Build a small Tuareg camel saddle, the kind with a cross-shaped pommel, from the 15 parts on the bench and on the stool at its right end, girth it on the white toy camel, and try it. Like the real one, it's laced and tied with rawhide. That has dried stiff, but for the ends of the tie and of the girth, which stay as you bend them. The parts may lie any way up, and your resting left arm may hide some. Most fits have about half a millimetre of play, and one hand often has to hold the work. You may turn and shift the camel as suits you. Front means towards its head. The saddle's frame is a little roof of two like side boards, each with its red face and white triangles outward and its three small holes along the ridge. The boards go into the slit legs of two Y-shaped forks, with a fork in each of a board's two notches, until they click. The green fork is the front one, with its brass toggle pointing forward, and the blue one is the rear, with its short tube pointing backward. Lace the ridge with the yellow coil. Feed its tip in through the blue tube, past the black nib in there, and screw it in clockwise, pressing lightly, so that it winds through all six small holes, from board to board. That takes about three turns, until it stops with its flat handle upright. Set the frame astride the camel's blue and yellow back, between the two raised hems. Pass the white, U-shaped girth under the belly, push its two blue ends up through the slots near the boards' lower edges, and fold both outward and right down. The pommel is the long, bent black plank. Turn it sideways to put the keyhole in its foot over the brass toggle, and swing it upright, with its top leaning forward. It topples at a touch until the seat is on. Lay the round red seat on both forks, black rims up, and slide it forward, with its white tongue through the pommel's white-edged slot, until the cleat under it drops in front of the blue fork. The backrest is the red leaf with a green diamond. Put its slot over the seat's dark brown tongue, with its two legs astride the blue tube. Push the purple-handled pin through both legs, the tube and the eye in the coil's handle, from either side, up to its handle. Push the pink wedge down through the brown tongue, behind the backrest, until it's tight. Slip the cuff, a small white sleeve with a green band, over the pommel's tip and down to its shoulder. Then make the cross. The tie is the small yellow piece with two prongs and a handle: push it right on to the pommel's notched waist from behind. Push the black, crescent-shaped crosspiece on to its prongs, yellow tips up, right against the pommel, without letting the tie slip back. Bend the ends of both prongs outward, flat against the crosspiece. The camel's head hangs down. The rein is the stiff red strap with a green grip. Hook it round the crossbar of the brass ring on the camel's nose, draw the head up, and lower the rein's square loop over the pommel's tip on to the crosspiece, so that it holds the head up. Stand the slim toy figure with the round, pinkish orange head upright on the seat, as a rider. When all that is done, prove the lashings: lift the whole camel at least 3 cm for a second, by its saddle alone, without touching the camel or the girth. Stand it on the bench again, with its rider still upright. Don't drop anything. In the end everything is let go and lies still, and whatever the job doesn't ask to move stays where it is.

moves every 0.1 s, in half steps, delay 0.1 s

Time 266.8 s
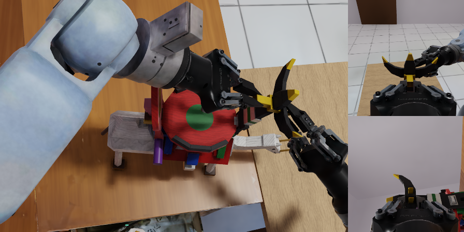C568 R564640314434480573470595499024e675642193 L556640311585553498497501400013e445604236

R487496500
R492496500
R494498498
R494498498
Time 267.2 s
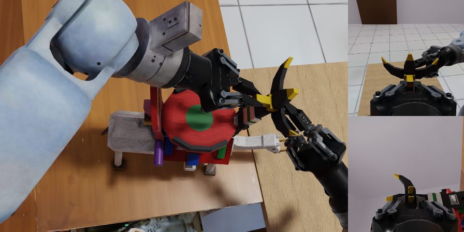C568 R563640314435480573470596499024e674642194 L556640311585553498497501400013e445604236

R494498498
R494498498
R494498498
R494498498
R496498499
R496498499500500500514
R494498498500500500514
R496498499500500500512
R497498497
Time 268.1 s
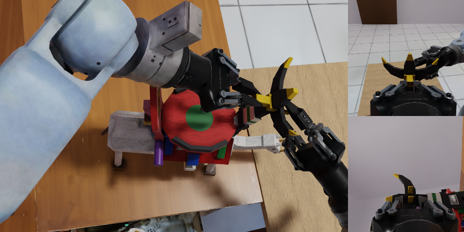C568 R563640314435481573471596499035e674642194 L556640311585553498497501400013e445604236

R497496497
R499496498
R499498498
R499498498
R499498498
R499498498
R499498498
R499498498
R499498498
R499498498
R499498498
R528508498
R557516496
R571528500515500490500
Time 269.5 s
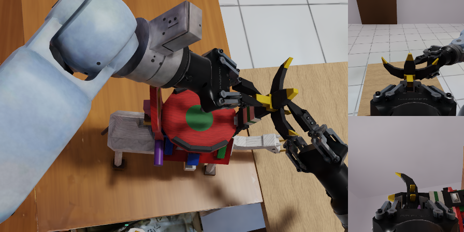C568 R566640313434479572469595500036e675641193 L556640311585553498497501400013e445604236

R566530501530498482500
R551524503542494477500
R536522504550494471500
R527522508553494470464e484516525
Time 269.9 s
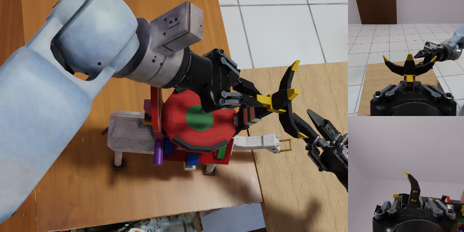C568 R574641310426468559482594529037e678638195 L556640311585553498497501400013e445604236

R522520509552494472464e481518530
R525514514554496472475
R523512515554496472495
R517512513554496472500
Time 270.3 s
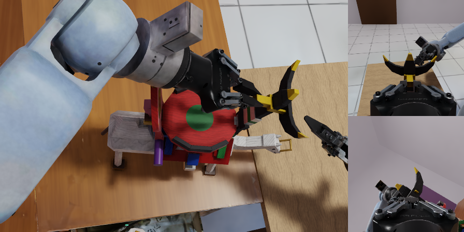C568 R575642308415463539496577564000e674640203 L556640311585553498497501400013e445604236

R513512514554496472500
R508510515555494470500
R506508516555494470500
R503506520556494473500e478498552
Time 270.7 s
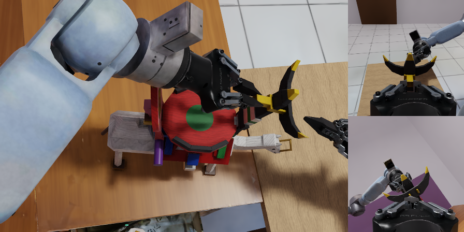C568 R574643308407469521503549587000e672639212 L556640311585553498497501400013e445604236

R497506518556494473500e477496550
R494502521554494474500
R492500521554494474500
R494502513531496486500
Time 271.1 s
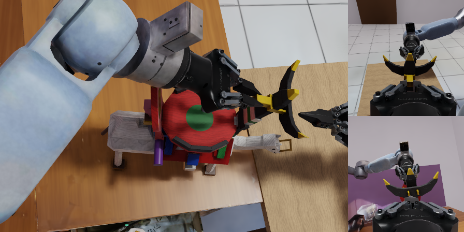C568 R571644309401485502502504600000e668637222 L556640311585553498497501400013e445604236

R503502509509500498500
R507510506
R507506504
R505504504
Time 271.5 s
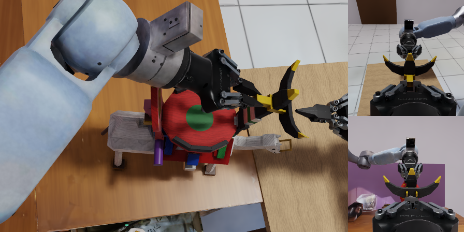C568 R571644310401486501501500600000e667636225 L556640311585553498497501400013e445604236

R505506504
R505504504
R506504502
R504502501
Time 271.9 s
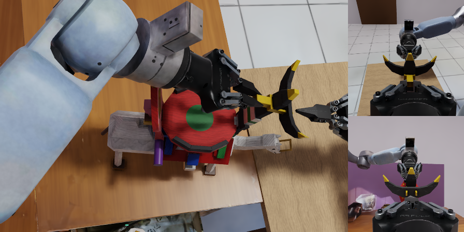C568 R571644310401486501501500600000e667636225 L556640311585553498497501400013e445604236

hold
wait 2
R493496502499502498500
R484492504
R475490499
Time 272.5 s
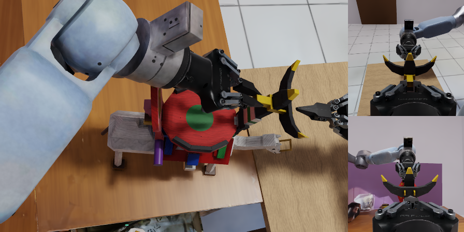C568 R571644311401486503503501600000e667636225 L556640311585553498497501400013e445604236

R471492498
R480492498
R482494497e503490509
R482494499e503488509
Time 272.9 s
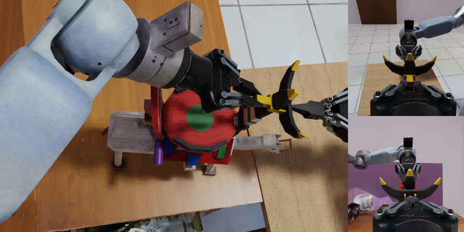C568 R567642311401486503503501600000e667636226 L556640311585553498497501400013e445604236

R482494497
R490494499
R490496499
R488496499
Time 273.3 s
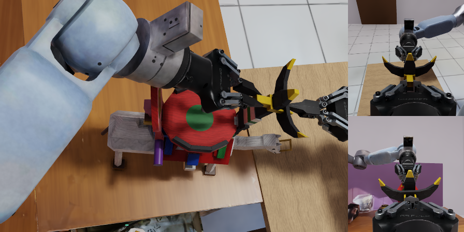C568 R565642311401487503503501600000e667635226 L556640311585553498497501400013e445604236

R484494497
R484494497
R486496498
R490498497
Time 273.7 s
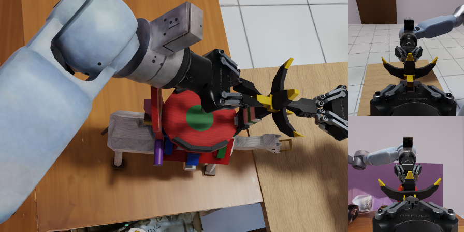C568 R563641311401487503503501600000e667635227 L556640311585553498497501400013e445604236

R494498498e502492507
R494498498e502492507
R495498496
R495498496
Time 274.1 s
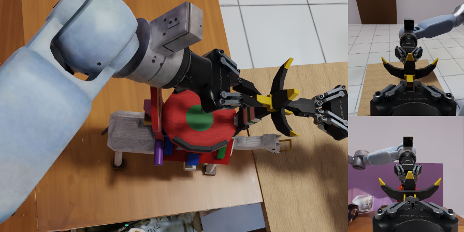C568 R563641311401487503503501600000e667634227 L556640311585553498497501400013e445604236

R494498498
R496498499
R497498497
R502500499
R507502498
R509502498
R512502501
R516504503
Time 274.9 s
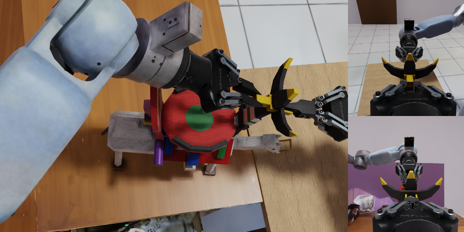C568 R563641310401487502502501600000e668634227 L556640311585553498497501400013e445604236

R518504503
R513502504
R509502505500500500540
R507500504500500500540e507488504
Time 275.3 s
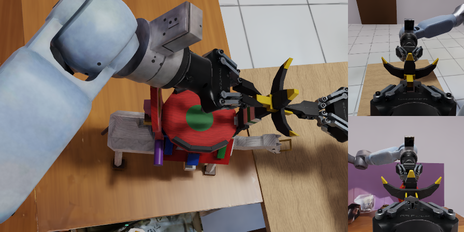C568 R565642310401487502502501600008e668634227 L556640311585553498497501400013e445604236

R505498506500502500540e507488504
R504500501501502498529
R502500501502500501517
R502500501500500500508
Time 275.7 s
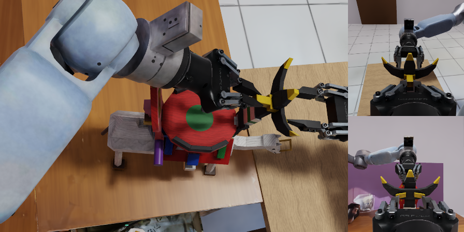C568 R565642311401487502502501600054e669633227 L556640311585553498497501400013e445604236

hold
hold
hold
hold
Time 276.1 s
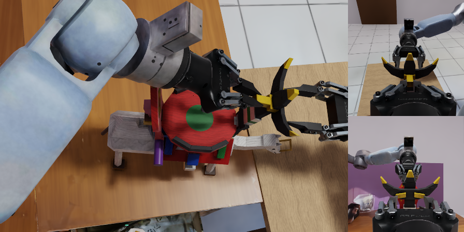C568 R565642311401487502502501600055e669633227 L556640311585553498497501400013e445604236

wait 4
R496498499500500500493
R492496500501500498493
R490496499501500498495
R488494497
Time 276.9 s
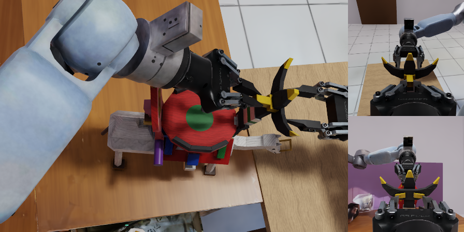C568 R565642311401488503503501600050e669632227 L556640311585553498497501400013e445604236

R488494497501498498500
R488494497
R490496497
R491496495
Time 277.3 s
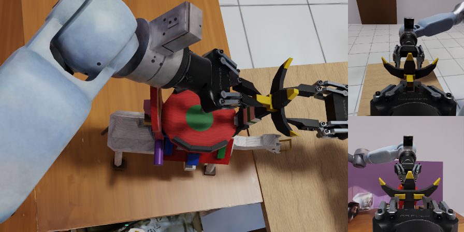C568 R564641311401489503503501600050e669632228 L556640311585553498497501400013e445604236

R493496496
R493496496
R493496496
R493496496
R493496496
R493496496
R489494495
R483492493
R482492491
R484492491 L505500497
R486494490 L505500497
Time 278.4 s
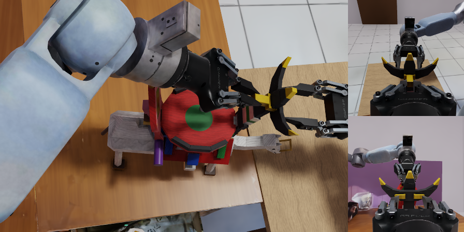C568 R563641312401490504504501600050e669632228 L556640312585553498497501400013e445604236

R486494490 L505500497
R486492490 L505500497
R486492490 L507500498
R486494492 L507500498
R486494492 L505500497
R486494490 L505500497
R496496493 L505500497
R502498492 L505500497
R508500494 L504500499
R505500497
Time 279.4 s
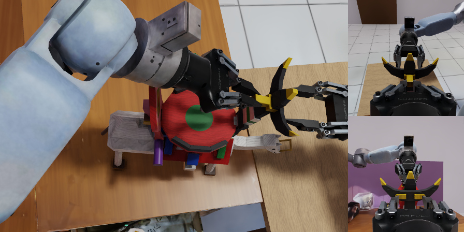C568 R564641311401489502502501600049e670632227 L556640311585553498497501400013e445604236

R506502500
R510502501
R512504501
R513504504
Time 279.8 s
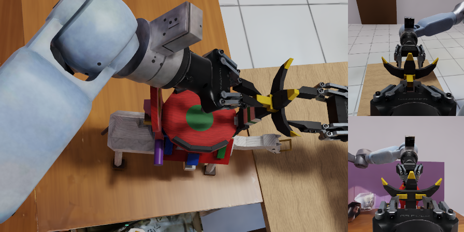C568 R565641310401489502502501600049e670632227 L556640311585553498497501400013e445604236

R514504502
R512504503
R506502502e506490502
Re505490504
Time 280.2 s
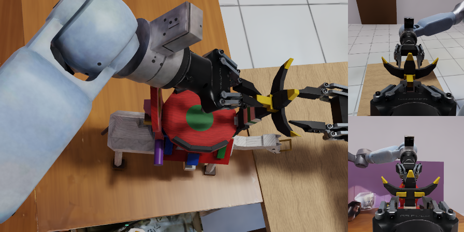C568 R567642311401488502502501600049e670631227 L556640311585553498497501400013e445604236

hold
hold
hold
L498500499500500500514
L498500499500500500514
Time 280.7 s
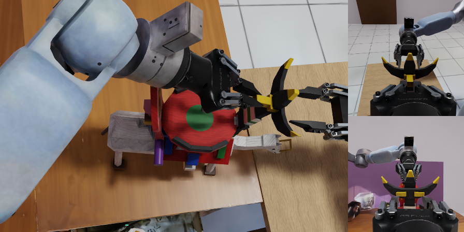C568 R567642311401489502502501600049e671630228 L556640311585553498497501400014e445604236

L500500500500500500512
hold
hold
hold
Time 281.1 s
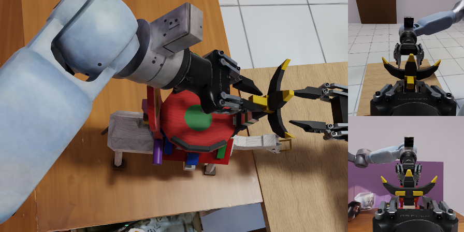C568 R567642311401489502502501600049e671630227 L556641311585553498497501400026e444604236

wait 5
R535524510497504495483 L473488500
R567546520492510491483 L446478501
R539574551483522478488 L437486479510488501500
R487588571476530470500 L448500451520478504500
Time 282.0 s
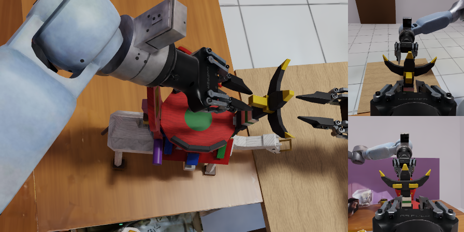C568 R575651317401497512512506599034e672629227 L548638311585553503501504400026e439603229

R455584568474530467500 L480534413526476504500
R455582566475530465500 L509552400532476503500
R454580566477528466500 L529570394534480504500
R454578566477526464500e462518530 L540574401535482502500
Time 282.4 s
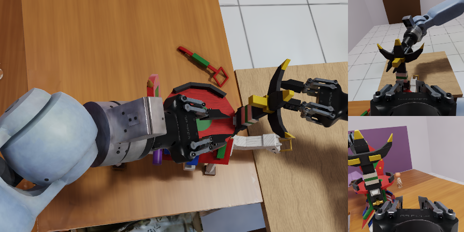C568 R567669333409525532537518591033e670629230 L545646298579551533521529406026e427604207

R453580567478524462500e448522543 L546582407534482499500
R456572572480524463500 L544590413530480496500
R461576576484520462500 L539582424524484495500
R463584575487514461500 L532574434518486495500
